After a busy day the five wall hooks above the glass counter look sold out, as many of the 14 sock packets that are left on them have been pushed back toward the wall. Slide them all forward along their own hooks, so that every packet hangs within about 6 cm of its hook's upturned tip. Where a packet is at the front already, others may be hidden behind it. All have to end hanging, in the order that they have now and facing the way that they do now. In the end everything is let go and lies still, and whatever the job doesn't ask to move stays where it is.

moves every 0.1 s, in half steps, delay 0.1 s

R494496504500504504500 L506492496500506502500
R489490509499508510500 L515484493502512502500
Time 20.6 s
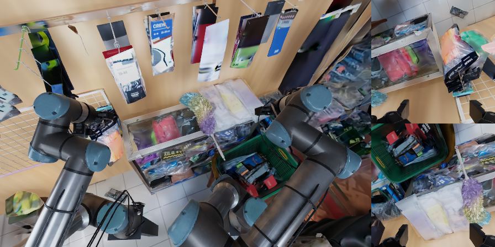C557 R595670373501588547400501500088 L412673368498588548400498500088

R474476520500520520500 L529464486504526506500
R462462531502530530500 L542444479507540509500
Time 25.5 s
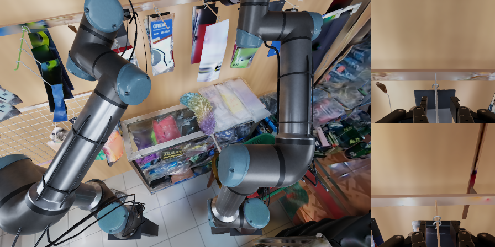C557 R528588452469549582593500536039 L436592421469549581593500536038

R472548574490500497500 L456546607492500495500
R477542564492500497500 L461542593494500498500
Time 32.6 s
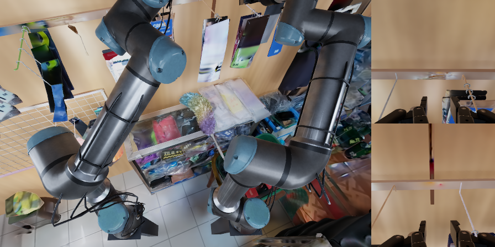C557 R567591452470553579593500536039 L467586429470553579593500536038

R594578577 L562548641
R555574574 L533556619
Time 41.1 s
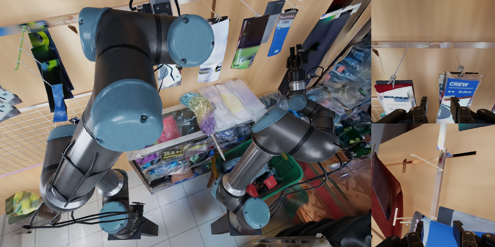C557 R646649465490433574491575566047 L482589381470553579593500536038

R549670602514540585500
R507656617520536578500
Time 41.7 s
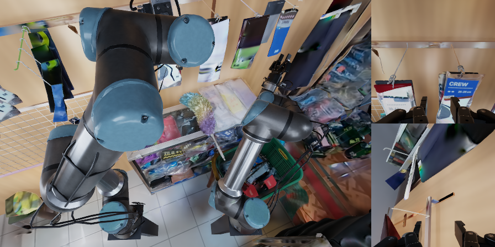C557 R649676487542431559473553581052 L482589381470553579593500536038

R361536616561504541500
R363516592562500533500
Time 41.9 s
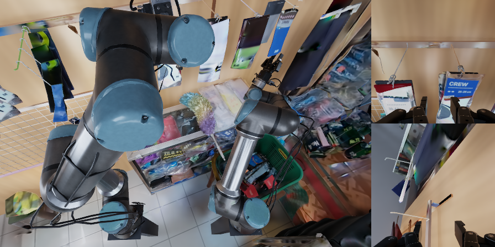C557 R643679493548429552471543585052 L482589381470553579593500536038

R368502574562496529500
R386496552554496522500
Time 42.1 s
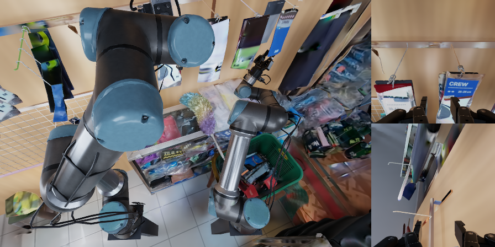C557 R633680501554426540468526591052 L482589381470553579593500536038

R403492537549494518500
R424492522539494513500
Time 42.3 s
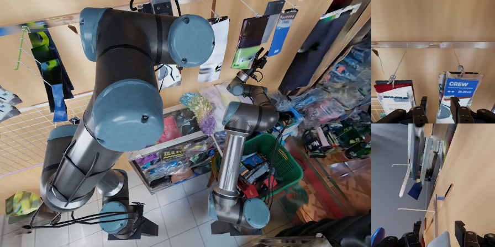C557 R626679504557425532466514593052 L482589381470553579593500536038

R441494514531496510500
R461496509519496507500
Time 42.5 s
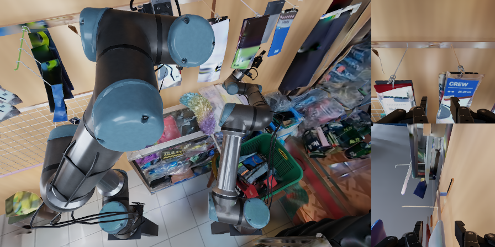C557 R622679505559424527465506593052 L482589381470553579593500536038

R476498504512498505500
R488500503506498502500
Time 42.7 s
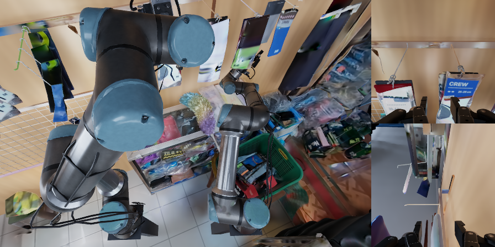C557 R620678505560424525464502593052 L482589381470553579593500536038

R494500502
hold
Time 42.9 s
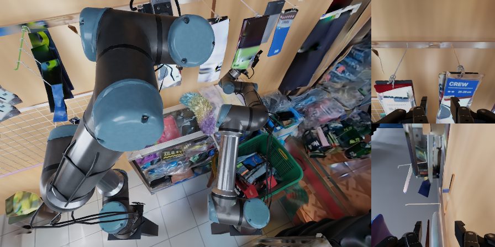C557 R619678505560424524464501593052 L482589381470553579593500536038

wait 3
R500490500
R500480500
R502458500
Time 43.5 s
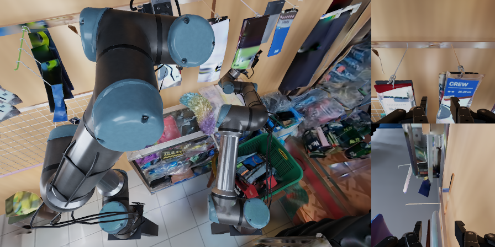C557 R619678505560424524464500593052 L482589381470553579593500536038

R502438498
R500426498
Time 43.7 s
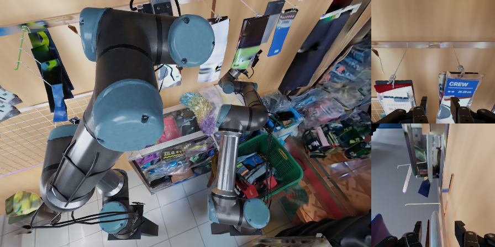C557 R619677506560424524464501593052 L482589381470553579593500536038

R500426498
R500436498
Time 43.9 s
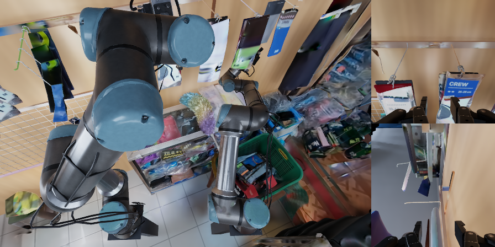C557 R619673506560424524464500593052 L482589381470553579593500536038

R500448498
R500462498502502500460
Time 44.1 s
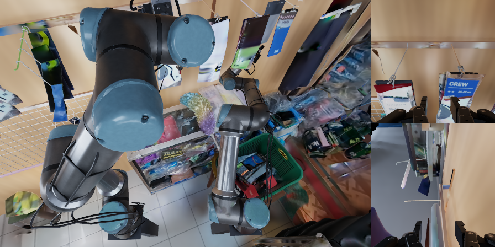C557 R619669506560424524464500593052 L482589381470553579593500536038

R500474498500502500460
R500482498500502500460
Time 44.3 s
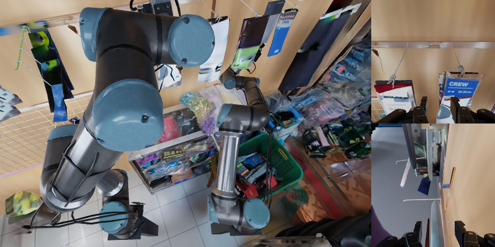C557 R619667506560424524464500593052 L482589381470553579593500536038

R500486498
R500488498500500500460
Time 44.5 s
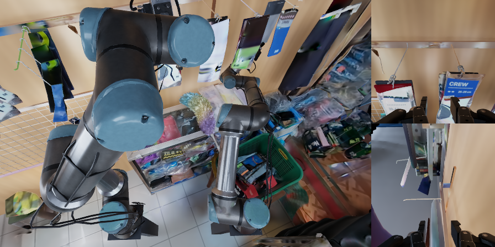C557 R619667506560424523464500593033 L482589381470553579593500536038

R500490498500500500475
R500492498500500500489
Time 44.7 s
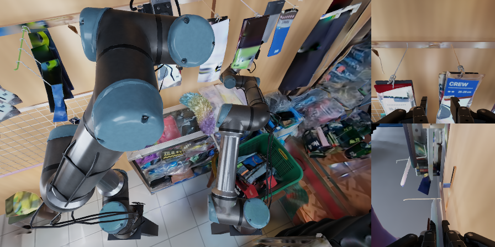C557 R619666506560424523464500593012 L482589381470553579593500536038

R500494498500500500489
R503494490500500500492
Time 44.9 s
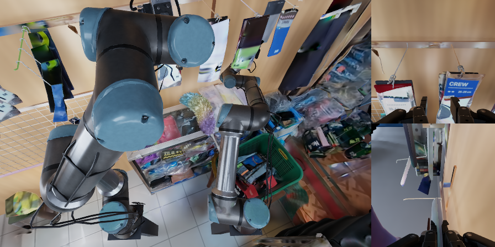C557 R619665505560424523464500593009 L482589381470553579593500536038

R507496484500500500492
R512498469500500500492
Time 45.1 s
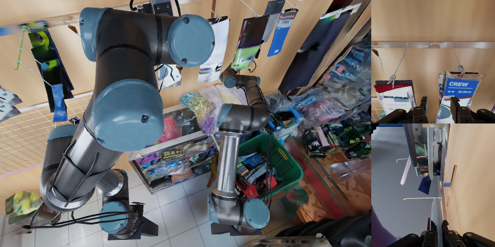C557 R619665505560424523464500593009 L482589381470553579593500536038

R519498455
R527500438
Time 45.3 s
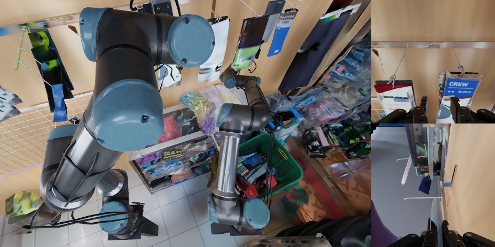C557 R619664504560424524464500593009 L482589381470553579593500536038

R532502424
R534502418
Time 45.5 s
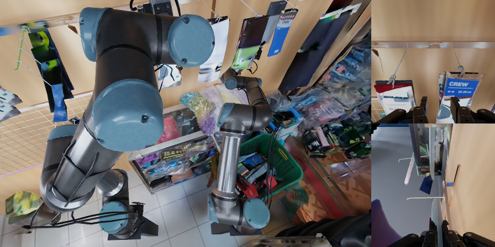C557 R620664500560424523464500593009 L482589381470553579593500536038

R535502414
R532502422
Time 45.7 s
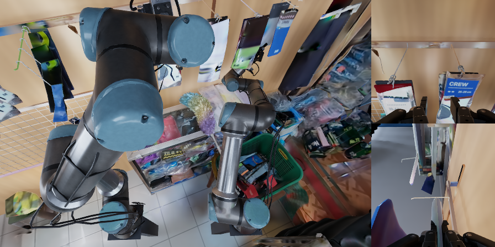C557 R623664494560424523464500593009 L482589381470553579593500536038

R529504430
R524504446
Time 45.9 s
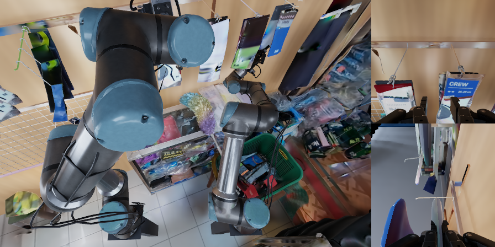C557 R624664491560424523464500593009 L482589381470553579593500536038

R519504457
R514504473
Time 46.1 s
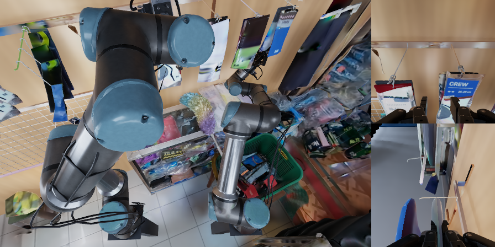C557 R626664486560424523464500593009 L482589381470553579593500536038

R509502483
R507502490
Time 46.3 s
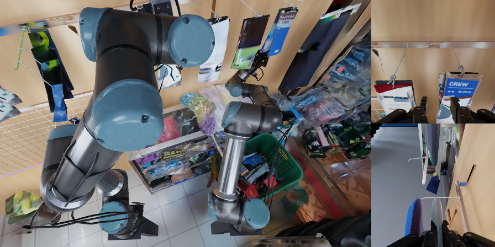C557 R626664485560424523464500593009 L482589381470553579593500536038

R504502494
R502502498
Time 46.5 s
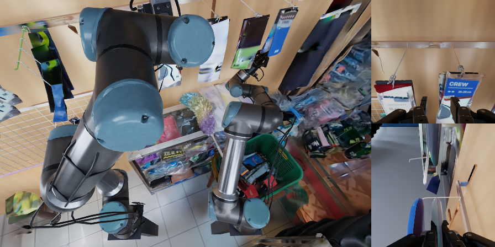C557 R627664484560424523464500593009 L482589381470553579593500536038

R502502498
hold
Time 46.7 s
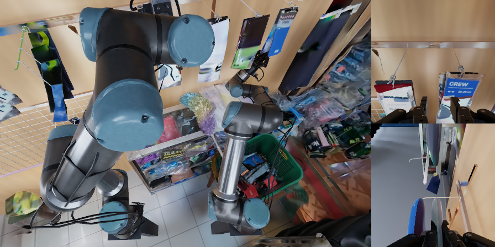C557 R627664484560424523464500593009 L482589381470553579593500536038

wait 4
R500506502
R498510502
R498510502500500500518
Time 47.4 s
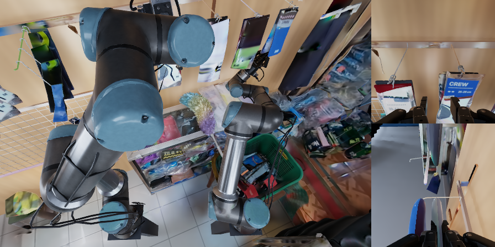C557 R627664484560424523464500593009 L482589381470553579593500536038

R498512502500500500518
R498510502500500500518
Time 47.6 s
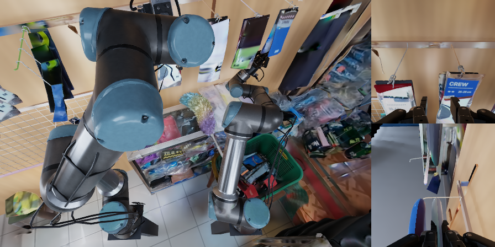C557 R627665484560423523464500593009 L482589381470553579593500536038

R498508502500500500518
R498518502500500500513
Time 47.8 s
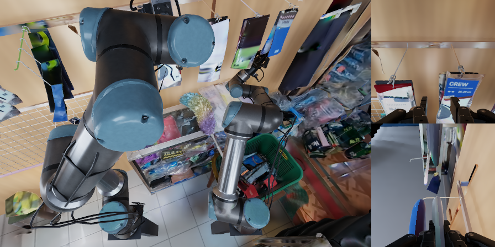C557 R627665484560423523464500593027 L482589381470553579593500536038

R498526502
R500550500
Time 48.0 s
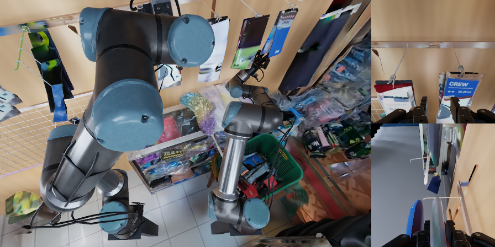C557 R627666484560423523464500593027 L482589381470553579593500536038

R500572498
R503584488
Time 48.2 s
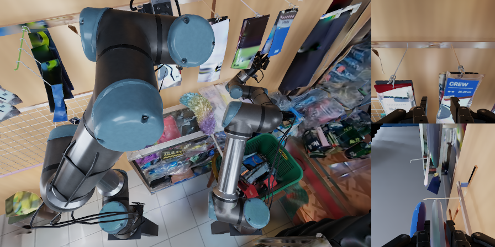C557 R627669484560423523464500593027 L482589381470553579593500536038

R508590479
R515576459
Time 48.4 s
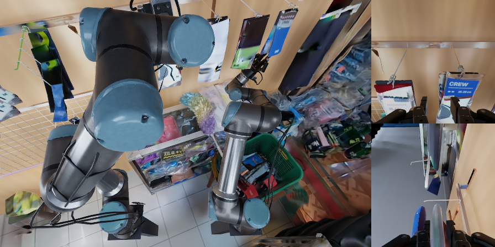C557 R627674483560423523464500593027 L482589381470553579593500536038

R525562440
R527542432
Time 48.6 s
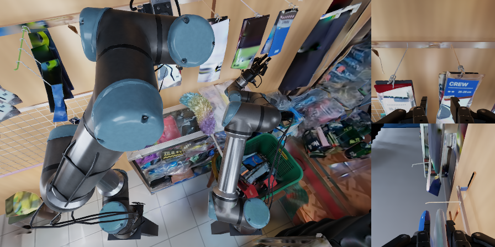C557 R628678482560423523464500593027 L482589381470553579593500536038

R527524428
R523508438
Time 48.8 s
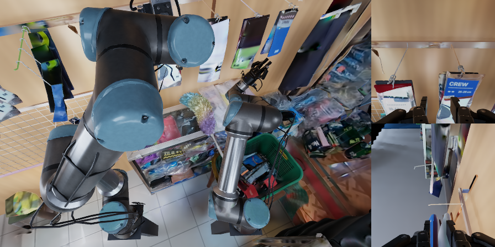C557 R630682477560424523464500593027 L482589381470553579593500536038

R520502449
R513500465
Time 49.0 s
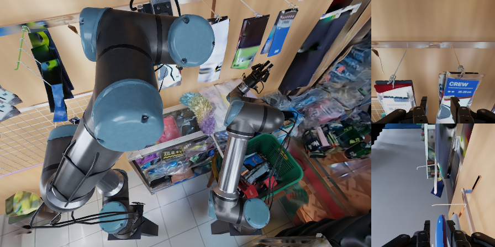C557 R631682474560424523464500593027 L482589381470553579593500536038

R508498479
R505498488
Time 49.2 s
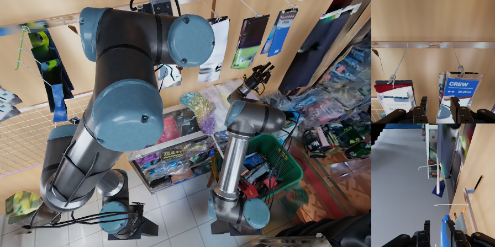C557 R632682471560424523464500593027 L482589381470553579593500536038

R502496494
R502496496
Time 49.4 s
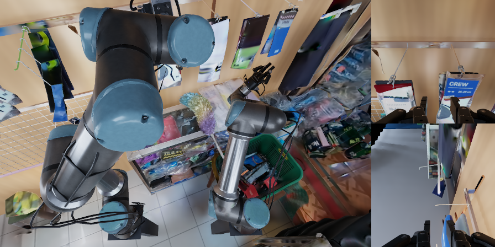C557 R632682470560424523464500593027 L482589381470553579593500536038

R500496498
R500496498
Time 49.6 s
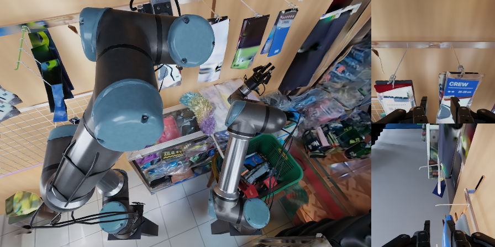C557 R632682470560424523464500593027 L482589381470553579593500536038

hold
hold
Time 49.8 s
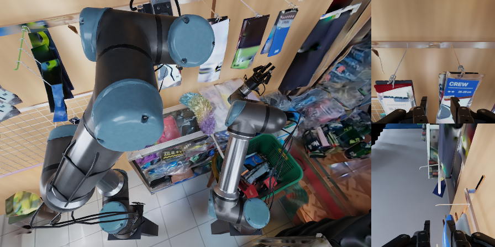C557 R632682470560423523464500593027 L482589381470553579593500536038

hold
hold
